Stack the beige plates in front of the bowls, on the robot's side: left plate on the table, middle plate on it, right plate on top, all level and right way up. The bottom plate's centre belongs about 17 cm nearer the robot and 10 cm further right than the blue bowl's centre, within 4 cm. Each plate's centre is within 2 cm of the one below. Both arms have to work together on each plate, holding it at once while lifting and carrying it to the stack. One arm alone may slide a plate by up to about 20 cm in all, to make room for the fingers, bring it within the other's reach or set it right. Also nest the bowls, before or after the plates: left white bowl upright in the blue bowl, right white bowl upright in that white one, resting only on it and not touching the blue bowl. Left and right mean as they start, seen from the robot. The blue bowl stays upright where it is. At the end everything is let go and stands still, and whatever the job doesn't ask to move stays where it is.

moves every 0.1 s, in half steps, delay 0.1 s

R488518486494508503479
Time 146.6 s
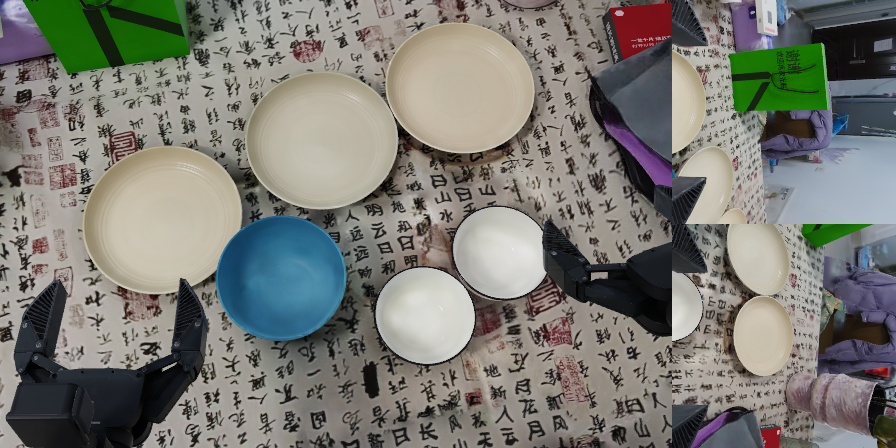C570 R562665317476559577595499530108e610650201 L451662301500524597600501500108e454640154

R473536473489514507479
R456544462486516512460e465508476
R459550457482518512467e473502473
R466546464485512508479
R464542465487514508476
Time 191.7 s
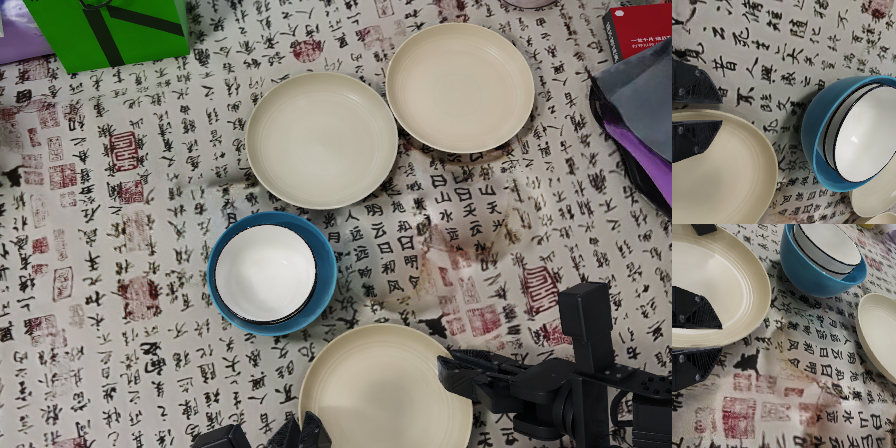C570 R532711285440571537579546539022e640623235 L489714268510576564590466526021e448639154

R508508501 L507492507
R506506501 L505494505
R504504500 L504496502
hold
hold
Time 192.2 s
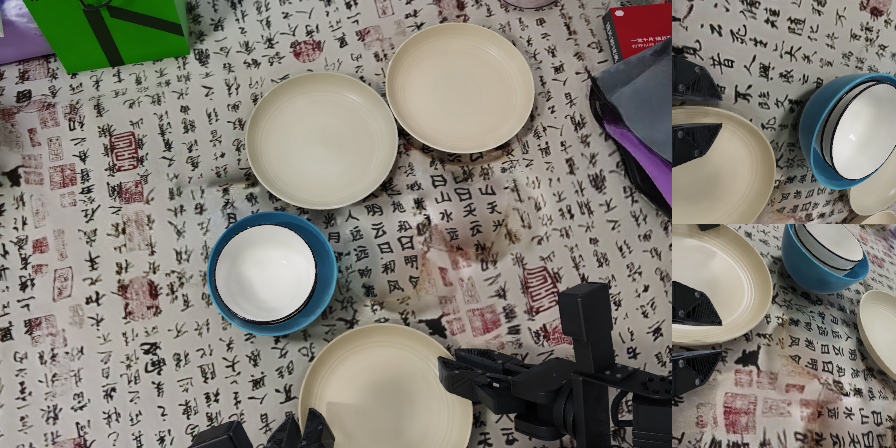C570 R533712285441572537580546539024e640623235 L490713269511576564590465526023e448639155

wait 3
R506482503 L490470501
R509466505 L479440504
R506464521500502500500 L476440529504504500500
R500472532498506500500 L482454550504508498500
R497474540498508500500 L478458564506508499500
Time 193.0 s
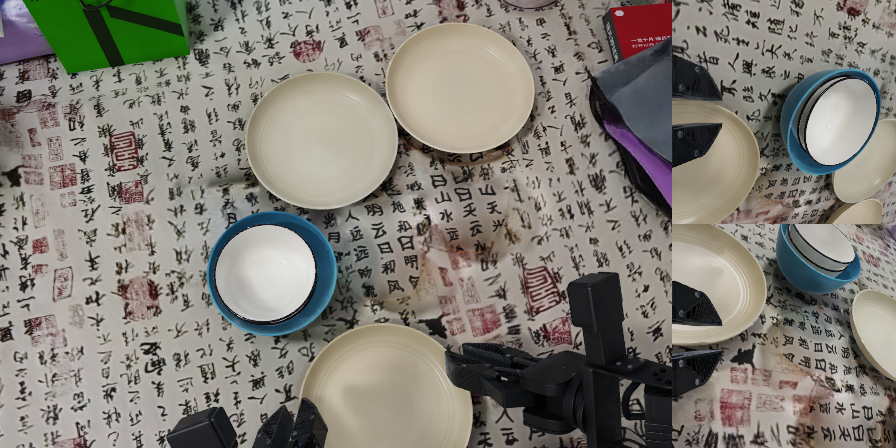C570 R534708287442573537581545537024e641620237 L488703272514576564590463524023e445640156

R495480528 L483472544504504500500
R490488531500506502500 L485474544504504502500
R489494539496510502500 L488468553504508500500
R490492551496512502500 L478460568506508501500
R494492536500508502500 L481476544
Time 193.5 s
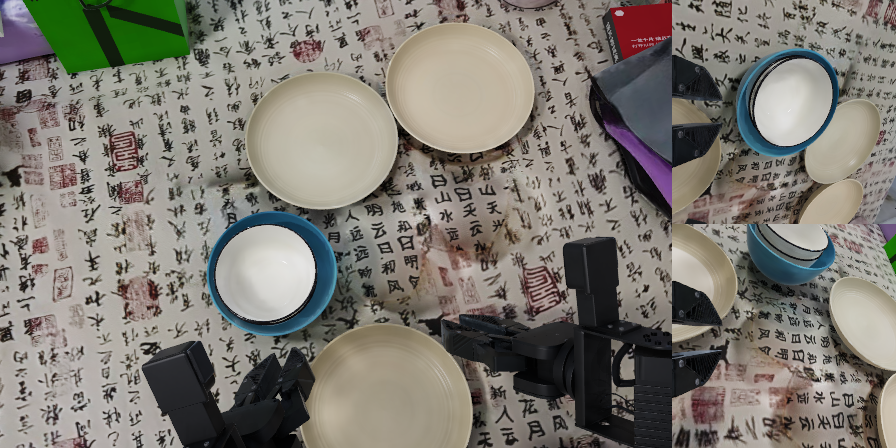C570 R533706295445574538583546530024e640623239 L486695284519574564591461517023e442647168

R492494535500508500500 L482478546504504500500
R491496541496510500500 L485478555502508498500
R488490553496512502500 L475470574506508501500
R494492536498508500500 L482482546
R492494533500508500500 L482488548504506500500
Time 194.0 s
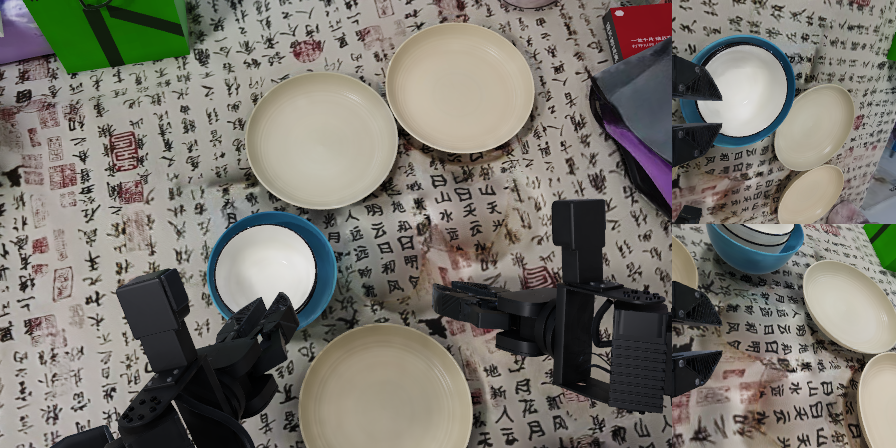C570 R531705305449576541586547521024e635628243 L482688299524571566591460510023e437653184

R491496541496510502500 L485490559502510498500
R488494551496512502500 L475482576504510498500e480508580
R493492537500508500500e481522504 L484488546504506498500
R490492531498506502500e479522504 L484494548504506498500
R493498539496510502500 L485502561502510498500
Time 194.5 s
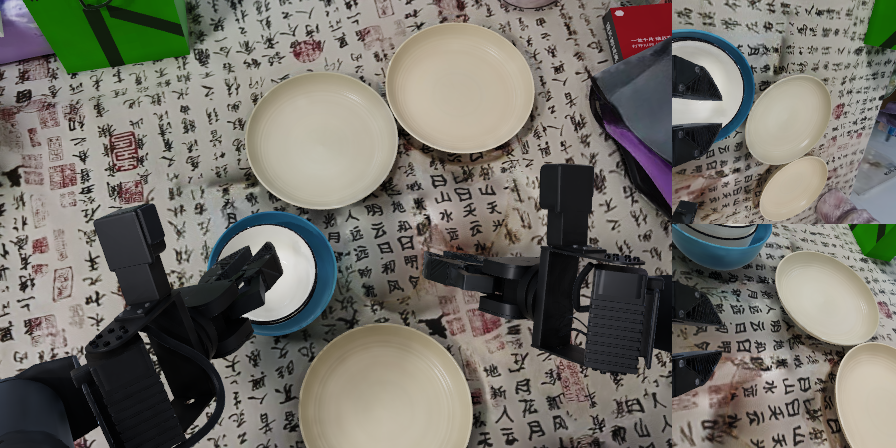C570 R529704313452577542587547514024e631632245 L480686310531569565591458502023e433654196

R490494551496512502500 L477500576504510500500
R492492533498508500500 L484500546504506500500
R492492533498508500500 L485506544502506500500
R491496541496510502500 L485516557502510500500
R490492551496512502500 L475514574504510500500
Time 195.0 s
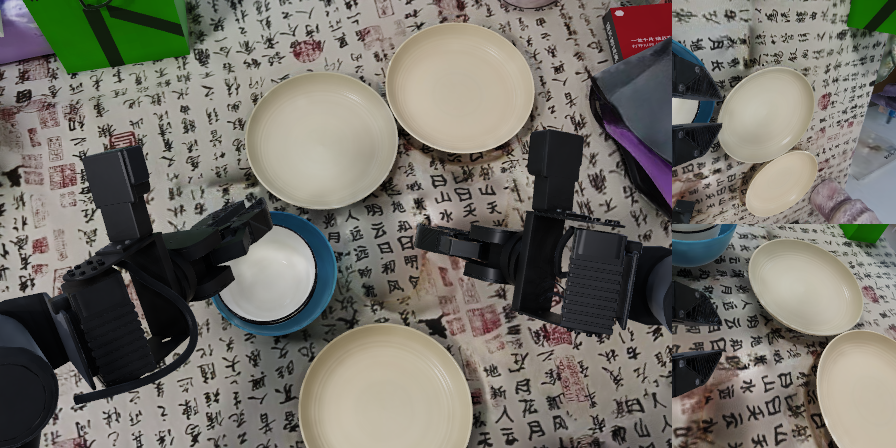C570 R527704323456579543588547503024e624637249 L476687326539567564589456492023e429652211

R494492534498508500500 L485510544
R492492533498508502500 L485514542502504502500
R491496541496510502500 L485524555502506500500
R490492551496512500500 L478526568502506500500
R492492531498508500500 L485516542
